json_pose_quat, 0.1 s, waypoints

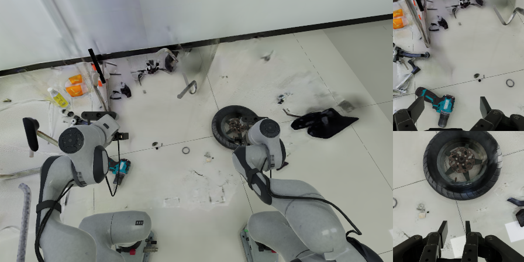R 385 -232 251, 30 -1 -95, -5 -100 0, 31. L 353 356 392, 50 -1 -87, 0 -100 1, 87. Camera -99 34 1256, 48 -3 -88, -1 -100 2
{"right": {"position": [0.385, -0.232, 0.251], "rotation": [0.003, 0.988, -0.025, 0.151], "gripper": 0.031}, "left": {"position": [0.353, 0.356, 0.392], "rotation": [0.003, 0.966, 0.002, 0.258], "gripper": 0.087}}

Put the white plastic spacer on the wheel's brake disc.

{"right": {"position": [0.397, -0.199, 0.225], "rotation": [-0.006, 0.991, -0.034, 0.131], "gripper": 0.030}}
